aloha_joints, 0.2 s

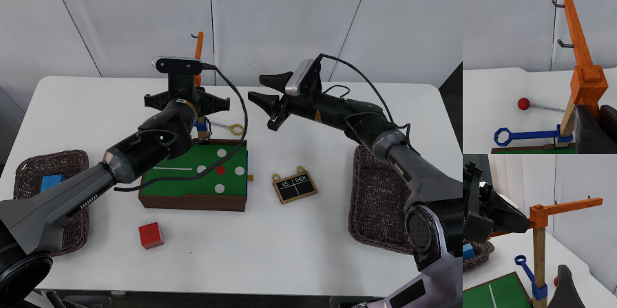R joints 7 100 -69 -80 -51 60, 438 -82 341, 50 85 -17, 86 -51 0, 45. L joints -44 99 -83 53 41 -69, 433 59 337, 83 -6 -55, -7 -100 1, 13. Camera -20 -15 884, 48 -1 -88, -1 -100 1
[-0.761, 1.735, -1.456, 0.919, 0.720, -1.201, 0.13, 0.130, 1.741, -1.200, -1.402, -0.891, 1.055, 0.45]

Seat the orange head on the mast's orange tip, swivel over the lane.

[-0.760, 1.738, -1.456, 0.911, 0.720, -1.196, 0.00, 0.130, 1.741, -1.200, -1.402, -0.891, 1.055, 0.46]
